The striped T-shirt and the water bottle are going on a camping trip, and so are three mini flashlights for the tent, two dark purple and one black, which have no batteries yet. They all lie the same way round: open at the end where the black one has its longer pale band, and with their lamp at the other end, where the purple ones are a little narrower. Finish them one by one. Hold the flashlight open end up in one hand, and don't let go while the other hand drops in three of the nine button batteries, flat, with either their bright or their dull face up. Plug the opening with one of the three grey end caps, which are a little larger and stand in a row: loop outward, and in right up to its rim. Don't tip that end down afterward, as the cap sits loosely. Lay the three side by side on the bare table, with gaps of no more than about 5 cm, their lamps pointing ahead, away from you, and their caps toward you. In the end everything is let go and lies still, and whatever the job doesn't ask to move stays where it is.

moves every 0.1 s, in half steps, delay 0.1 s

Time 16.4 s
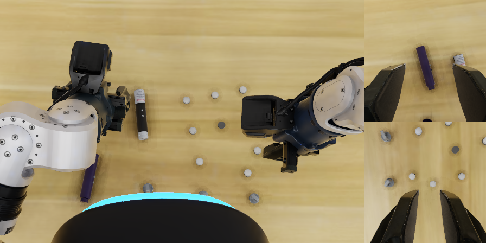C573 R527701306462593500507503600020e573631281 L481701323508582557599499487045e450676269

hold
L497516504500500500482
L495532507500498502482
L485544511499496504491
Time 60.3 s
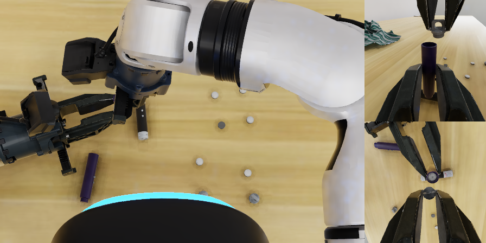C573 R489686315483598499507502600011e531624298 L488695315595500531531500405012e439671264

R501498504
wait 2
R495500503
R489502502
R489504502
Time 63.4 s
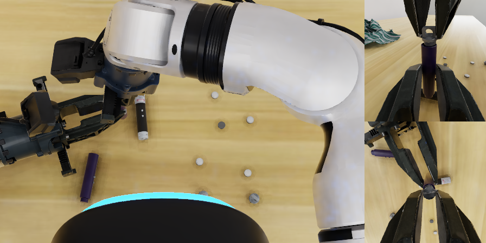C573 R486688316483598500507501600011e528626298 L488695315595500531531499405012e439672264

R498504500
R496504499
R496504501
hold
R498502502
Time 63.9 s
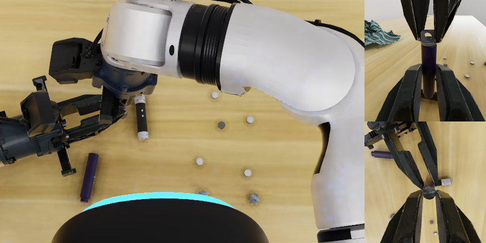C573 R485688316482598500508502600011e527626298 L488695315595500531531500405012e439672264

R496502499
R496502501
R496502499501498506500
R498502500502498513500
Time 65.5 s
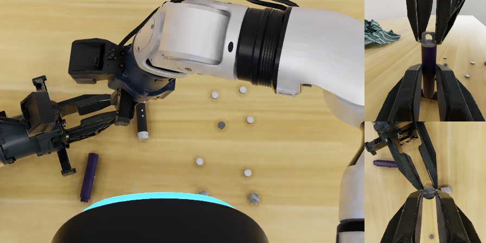C573 R485689316465593502507500600013e538629299 L488695315595500531531500405012e439672264

R500498498498500500508
R498496498
R499494496
R500488498
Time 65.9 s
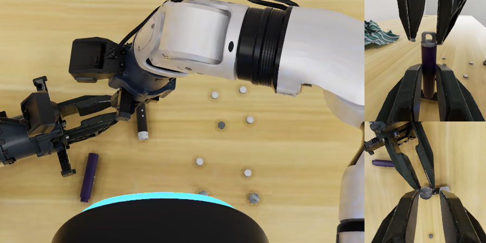C573 R485688316465594502508501600020e538629299 L489695315595500530530500405012e439671264

R500482498500498502500
R500472502503500505500
R502466502503500507500 L498504498
R500474502 L498504498
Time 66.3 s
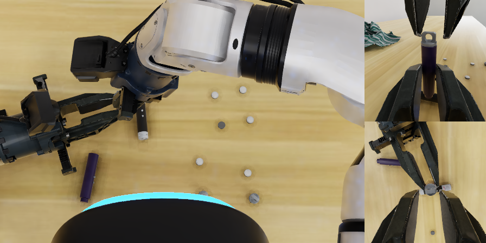C573 R486685315464593501508502600020e539628299 L489694315595500531531501405012e439671264

R497484504
R495492503
R497492504
R497492505
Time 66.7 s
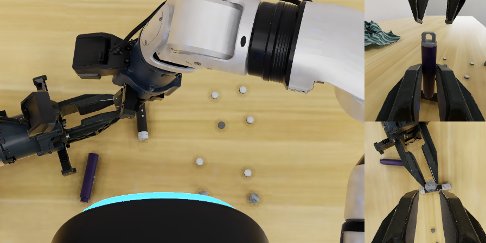C573 R486685315463593501507502600020e540627299 L489695315595500531531500405012e439671264

R497492505
R497494505
R497496504
R497498504
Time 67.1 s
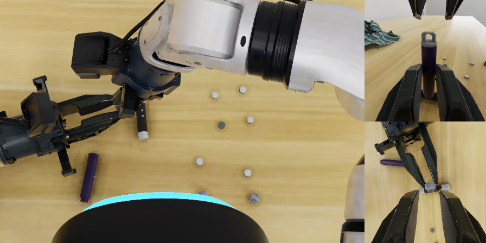C573 R486684315463593501507502600020e540627299 L489695315595500531531500405012e439672264

hold
hold
hold
hold
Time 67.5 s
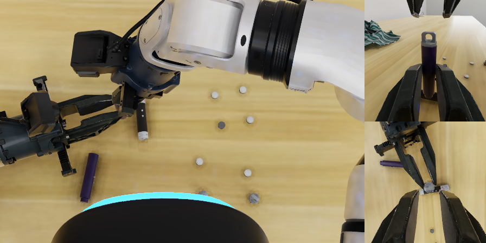C573 R486684315463593501507501600020e542627299 L489695315595500531531500405012e439671264

R521498498
R542496496
R562510494 L494500499502506511490
R571528490 L486502497506512520490
R567534493 L487504495507514524490
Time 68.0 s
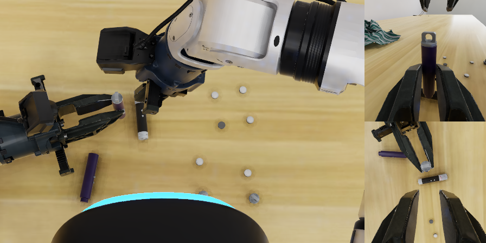C573 R495684316462592502509502600020e549627297 L487694315596504529529503404012e438670264

R560540494 L493506493505516524490
R560548498 L489506492505518525490
R566554499 L489506494507518526490
R564556498 L489506494507518526490
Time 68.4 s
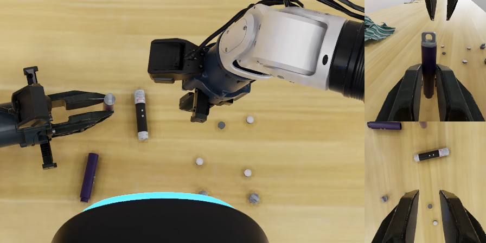C573 R506691316462592502509502600020e558630294 L484695315596517521520510403012e434667266

R564556498 L487506493507518526490
R565554501 L487506495507518526490
R566554499 L485506493508520530490
R567554501 L479508494511522535490
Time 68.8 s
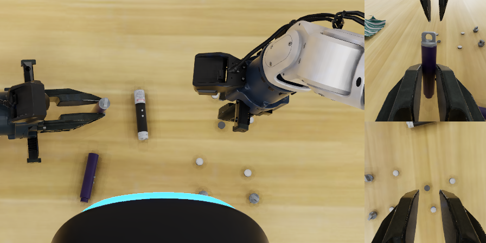C573 R519701316461592501509502600020e564634290 L481696314594533511506518402012e432662268

R545538499 L485506495507516526490
R529526500 L487506495507516524490
R523520496 L480506496508518530490
R521518496 L474506497513524537490
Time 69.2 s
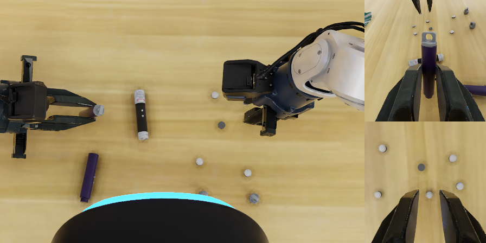C573 R523705317461592502508501600020e567636288 L479697313589546505494522403012e430659270

R513512495 L475508495513524539490
R507508493 L475508495511524539490
R506508491 L472508496511524539490
R506508491 L472508496511524539490
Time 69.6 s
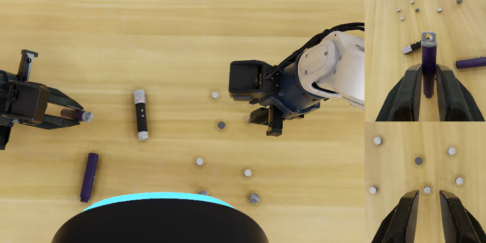C573 R524705317461592502508501600020e567636288 L474698312576564496474525407012e428654272

R506508491 L470508498513522539490
R505506495 L472508498513522539490
R503502496 L471508500513524539490
L469508500513524539490
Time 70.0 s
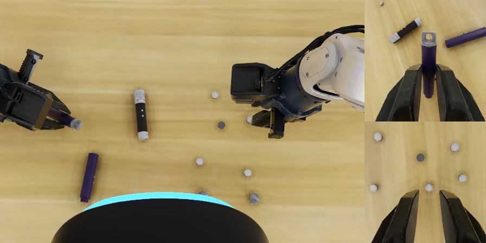C573 R525706317462592501508502600020e567636287 L469699311557582491453524415012e428650274

L467506502513524537490
L463506501512530531490
L461508500511536525490
L459510502508540520490
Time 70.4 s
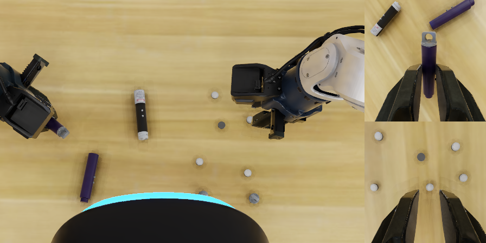C573 R525706316462592501508502600020e567636287 L464701311542590489437520425012e428648276

L459510502509542518490
L457510502509542518490
L455510499509542518490
L457510502509542518490
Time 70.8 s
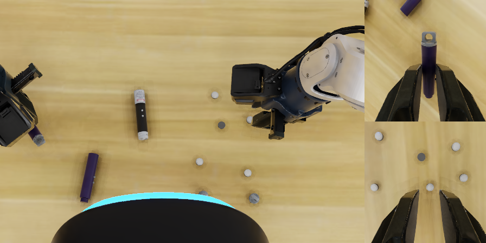C573 R525706316462592501508502600020e567636287 L458702310530594484419516444012e430648279

L457510502509542518490
L457512502509542518490
L457512502507542518490
L459512502507544518490
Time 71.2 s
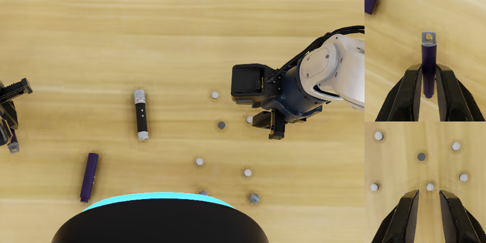C573 R525706316462592501508502600020e567636287 L451705310517597482406510467012e432647282

L459510502507540518490
L469506502505528513490
L477506504510522510490
L483506505513520507490e491492492
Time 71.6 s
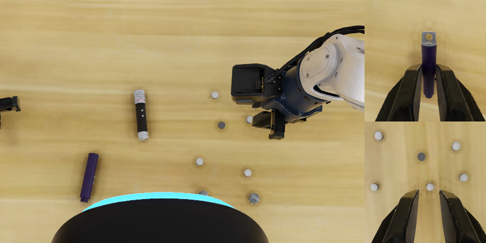C573 R525706316462592501508502600020e567636287 L446707309506598483401503486012e433647283

L485508505515522507490e488492489
L483510503515516509490
L493514503517512505490
L495512503520508504490
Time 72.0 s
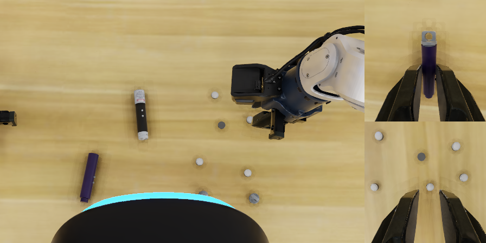C573 R525706316462592501508502600020e567636287 L444710308502599489400501498012e431648280

L498506510518506502490
L499500514514504501490
L497496514508500502490
L496496511
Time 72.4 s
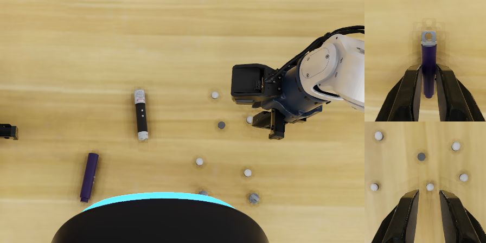C573 R525706316462592501508502600020e567636287 L444711308501600496400501501012e429649277

L494496509
L494496509
L494496509
L496496507
L497498505
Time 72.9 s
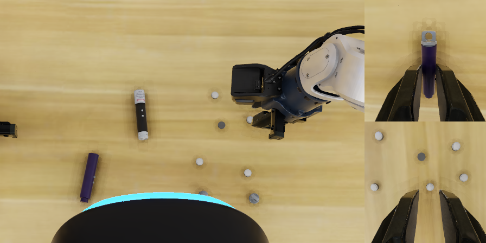C573 R525706316462592501508502600020e567636287 L444711309501600496400501501012e429649277

L500498502
hold
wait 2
L500500500500502500514
L500500500500500500509
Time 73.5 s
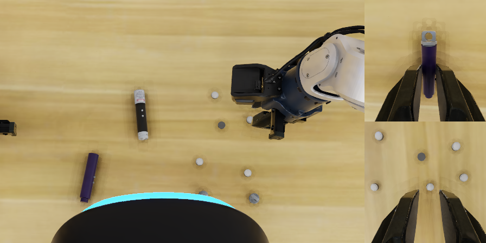C573 R525706316462592501508502600020e567636287 L444710309501600497400501500014e429648277

L500500500500500500506
hold
hold
hold
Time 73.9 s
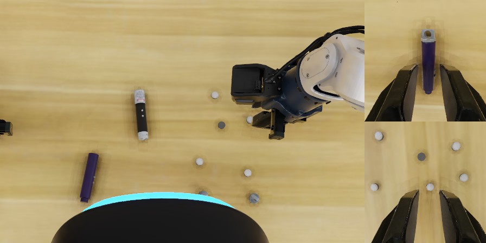C573 R525706316462592501508502600020e567636287 L444710309501600497400501500021e428648277

L501500486
L500502471
L503502454
L509500447
L511500455
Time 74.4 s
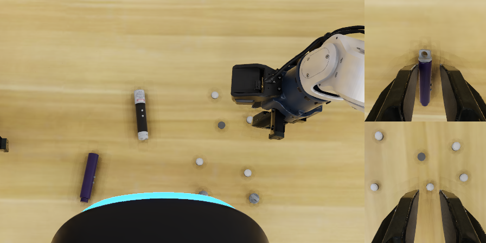C573 R525706316462592501508502600020e567636287 L442711302499600496400499500021e426648272

L511498467
L509500484
L505500493
L505500497500500498479
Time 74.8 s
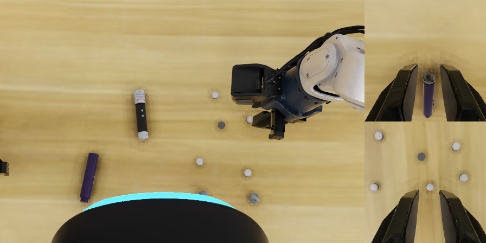C573 R525706316462592501508502600020e567636287 L444711299500600498400500501021e424647268

L503500496498500498479
L501502496498500498492
L499502496
hold
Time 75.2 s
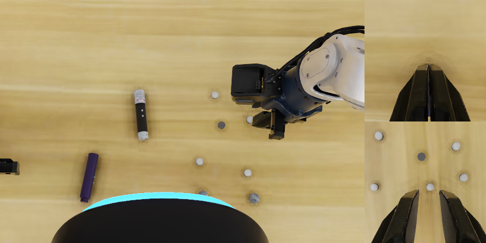C573 R525706316462592501508502600020e567636287 L444711298501600498400501501000e424647268

hold
L499500504
L500500510
L501500515
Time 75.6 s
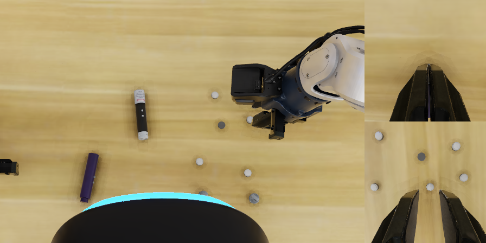C573 R525706316462592501508502600019e567636287 L444711299501600498400501500000e424647269

L501502515
L501484504
L501464496
L511462496495486497540
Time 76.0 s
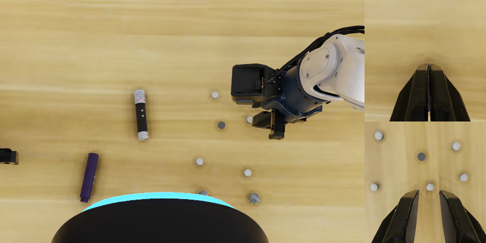C573 R525706316462592501508502600019e567636287 L443708301500600498400500500000e424646270

L524474503492474490540
L529488508488462487534
L529494508486458487514
L531496510486456487500
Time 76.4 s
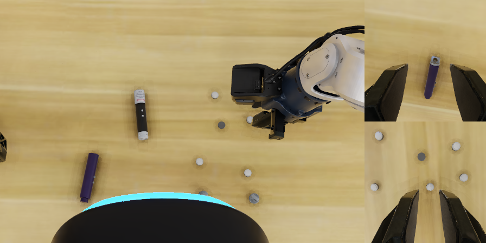C573 R525706316462592501508502600019e567636287 L447704302507599493402506479044e424645271

L529496510486456487500
L530496512486456487500
L530494512486456489500
L530494514486454487500
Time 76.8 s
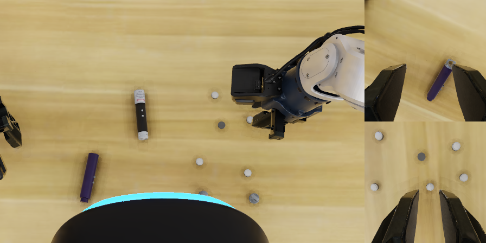C573 R525706316462592501508502600019e567636287 L451704304515598488410509457044e425646272

L528494514486454487500
L528494514488456487500
L530494514488456487500
L530494514488456487500
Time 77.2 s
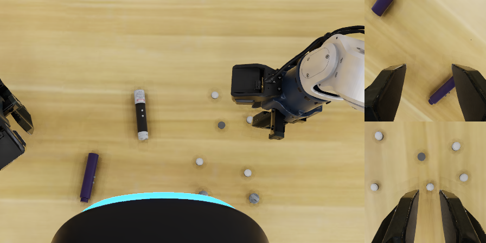C573 R525706316462592501508502600019e567636287 L455703306525596487426510433044e426647273

L534492515486456487500
L534492515486456487500e502494509
L534492515488456487500e503494507
L530494512488456487500
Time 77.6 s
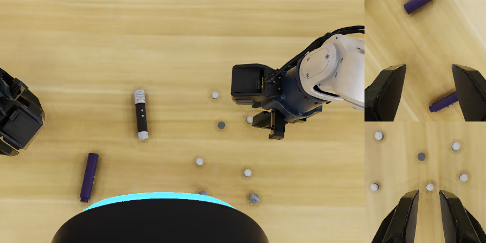C573 R525706316462592501508502600019e567636287 L460702308535593488447509416044e426647274

L531498508486456487500
L531496510486456487500
L534492515489456485500
L534494515488456487500
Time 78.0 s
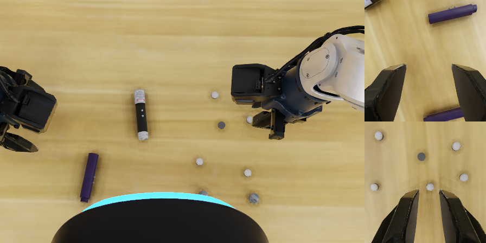C573 R525706316462592501508502600019e567636287 L465702309543590490471504404044e426647274

L534494513488458487500
L532494513494456491500
L530494512498454491500
L531494510501454494500
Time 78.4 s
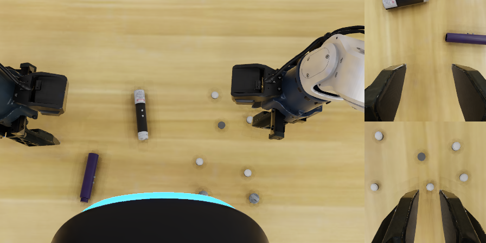C573 R525706316462592501508502600019e567636287 L471702311550586500502500400044e427649273

L526494511503454496500
L526494511503454496500
L529496510503454496500
L529496510503456496500
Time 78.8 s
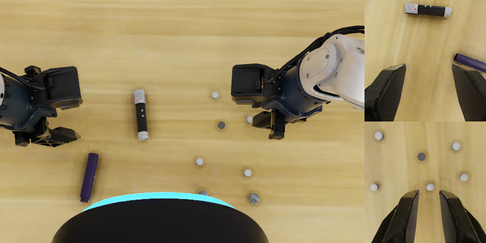C573 R525706316462592501508502600019e567636287 L474702313550586514527500404044e427652272

L527496509502456498500
L525496509502454498500
L525496507502454498500
L519496506502454500500
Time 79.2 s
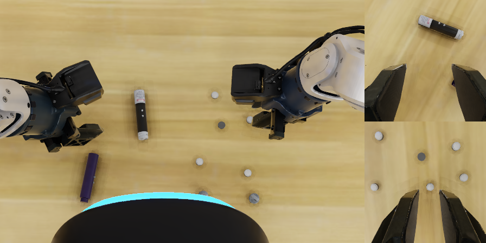C573 R525706316462592501508502600019e567636287 L480702314545585528553500415044e432660271

L517496505502454500500
L517496505502454500500
L511498508504454503500
L521500498500458498500
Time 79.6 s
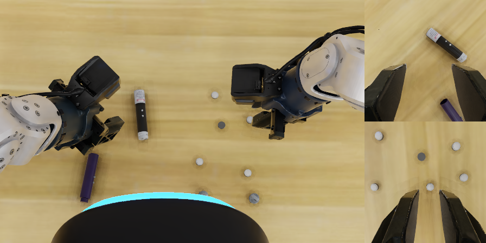C573 R525706316462592501508502600019e567636287 L483702317534584543576502434044e442670271

L527502495499460496500
L529500498499458496500
L524500501500458498500e528516493
L521500498501474496500e502502498
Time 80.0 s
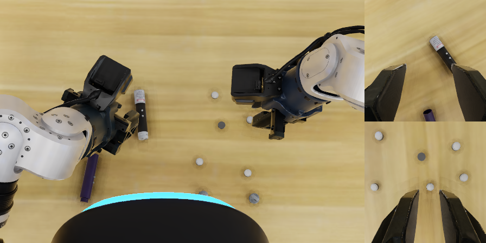C573 R525706316462592501508502600019e567636287 L486702318523583551591501458044e450675270

L521502496500478498500
L527500497501478496500
L527500497501476496500
L527500497501476496500e525510497
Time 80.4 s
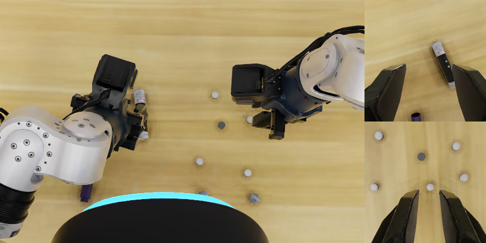C573 R525706316462592501508502600019e567636287 L488703318515583554596500473044e452676269

L523500498502474498500e525508497
L523500498502476498500
L519500498502486498500
L513500496
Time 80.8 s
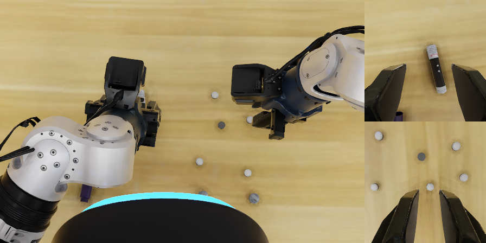C573 R525706316462592501508502600019e567636287 L490703319507583556599499489044e455678268

L511498496
L513496496
L515496497
L515496497
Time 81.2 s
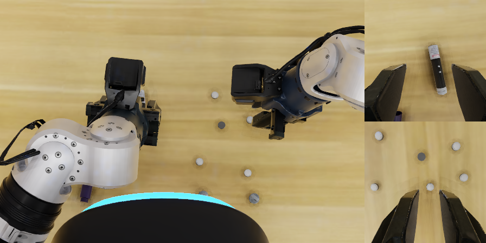C573 R525706316462592501508502600019e567636287 L490703319506583556599500489044e456678268

L511496498
L506496499
L504496501
hold
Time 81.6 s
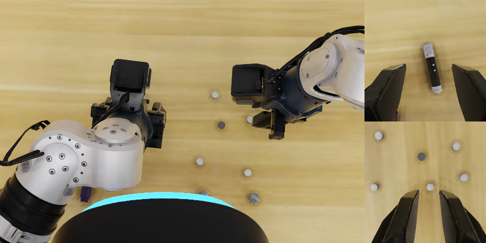C573 R525706316462592501508502600019e567636287 L491703318507582556599499488044e457678268

hold
hold
hold
L503514505500500500484
L504528509500500500484
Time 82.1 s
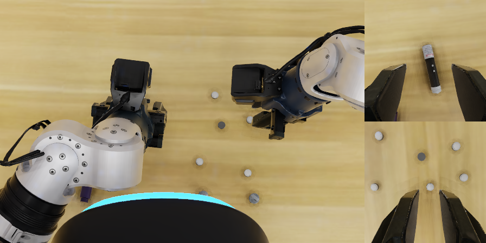C573 R525706316462592501508502600019e567636287 L491703319507582557599500488037e457678268

L504538511498500502490
L500540510
L498538508
L497532505
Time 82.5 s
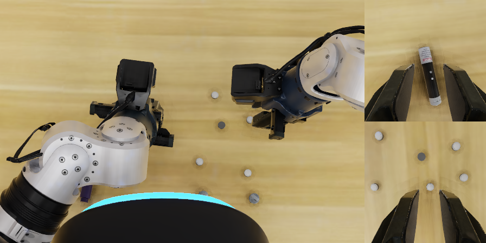C573 R525706316462592501508502600019e567636287 L493709320507582556599499488028e457678268

L495522503
L496512501
L496508499500498500472
L496506497500500500472
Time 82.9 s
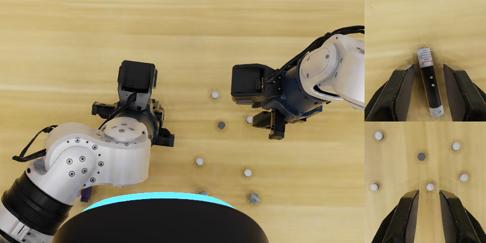C573 R525706316462592501508502600019e567636287 L492711321507582557599500488014e457678267

L496504497500500500486
L496504497498500502487
L498504498498500500487
L496504497498500502487
L496504497
L498502498
L496494497498508500490
L495486497498516500490
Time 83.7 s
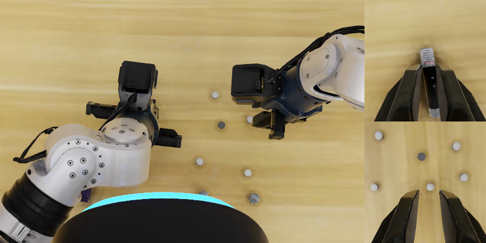C573 R525706316462592501508502600019e567636287 L492711321508582556599500487013e455678268

L495486495500530498490
L498486498501538496490
L500488500503544496490
L502490498501546496490
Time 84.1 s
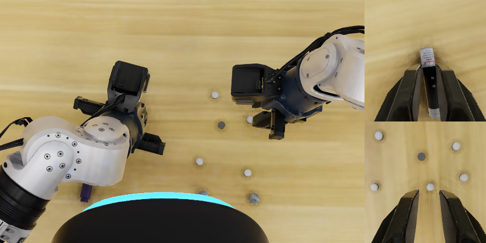C573 R525706316462592501508502600019e567636287 L490710320518583553595500468013e449675269

L501492496503548496490
L498494498502546498490
L498494498502546498490
L496494501504546499490
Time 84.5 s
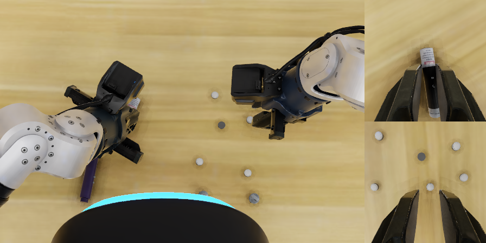C573 R525706316462592501508502600019e567636287 L488710318534583543579499439013e440667273

L498492502505546497490
L500492502505546495490
L498492502505546497490
L495494503505544497490
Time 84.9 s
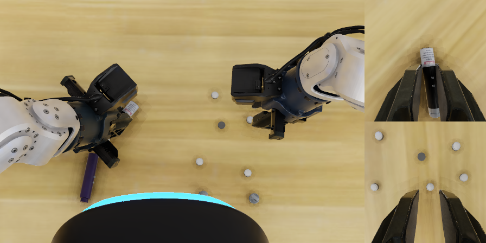C573 R525706316462592501508502600019e567636287 L487710316545583533562498422013e435661275

L493494505504544499490
L493494505504546499490
L489494504504546499490
L489496506506546499490
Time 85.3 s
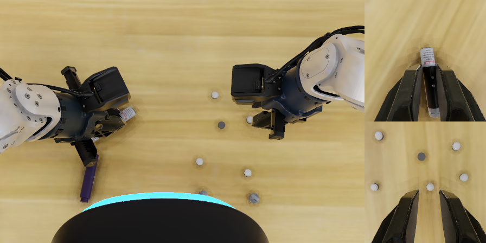C573 R525706316462592501508502600019e567636287 L485710315554583518535497407013e432655278

L489494506506546499490
L488494508506546499490
L488500508506534499490
L490506510506522499490
